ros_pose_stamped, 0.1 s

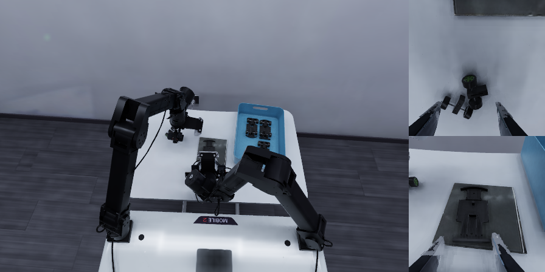R 287 28 34, 89 3 -46, 4 -100 2, 56. L 414 159 54, 9 5 -99, -99 8 -9, 59. Camera -169 36 938, 54 1 -84, 4 -100 1
right_pose: {position: {x: 0.2869, y: 0.0284, z: 0.0344}, orientation: {x: -0.853, y: -0.020, z: -0.521, w: 0.003}}
right_gripper: {position: 0.0556}
left_pose: {position: {x: 0.4145, y: 0.1590, z: 0.0542}, orientation: {x: -0.677, y: 0.734, z: -0.013, w: 0.053}}
left_gripper: {position: 0.0588}

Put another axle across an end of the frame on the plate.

right_pose: {position: {x: 0.2914, y: 0.0254, z: 0.0425}, orientation: {x: -0.839, y: -0.004, z: -0.544, w: -0.004}}
left_pose: {position: {x: 0.4243, y: 0.1742, z: 0.0540}, orientation: {x: -0.596, y: 0.801, z: 0.009, w: 0.057}}
left_gripper: {position: 0.0579}
